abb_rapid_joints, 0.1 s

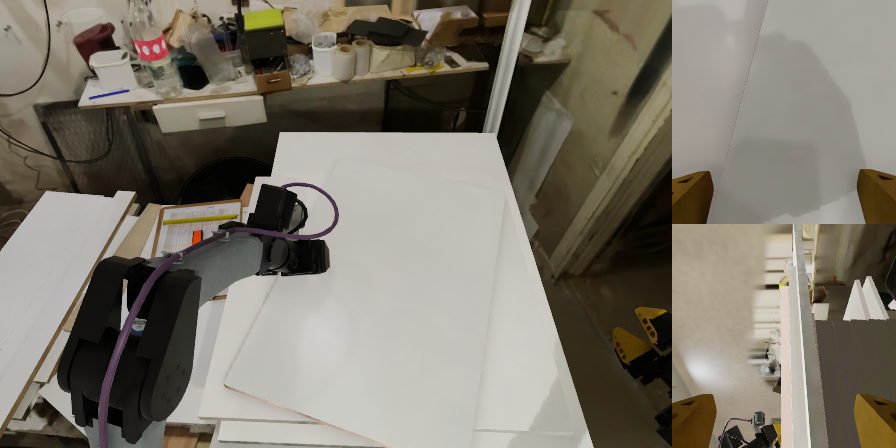R joints -59 147 67 81 -83 90, 367 -518 26, 91 41 0, 0 0 -100, 68. L joints -15 122 84 -20 7 -16, 493 76 36, 49 -25 -84, -8 -97 24, 70. Camera 6 -2 712, 65 1 -76, 1 -100 -1
T_ROB_R: MoveAbsJ [-58.6,147.3,67.3,80.8,-83.1,90.3], vmax, fine, tool0;
T_ROB_R: g_MoveTo 68.1;
T_ROB_L: MoveAbsJ [-15.1,121.6,83.8,-19.7,6.8,-16.2], vmax, fine, tool0;
T_ROB_L: g_MoveTo 70.5;

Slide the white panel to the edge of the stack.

T_ROB_R: g_MoveTo 66.8;
T_ROB_L: MoveAbsJ [-13.8,121.5,84.4,-22.1,9.5,-14.5], vmax, fine, tool0;
T_ROB_L: g_MoveTo 70.2;
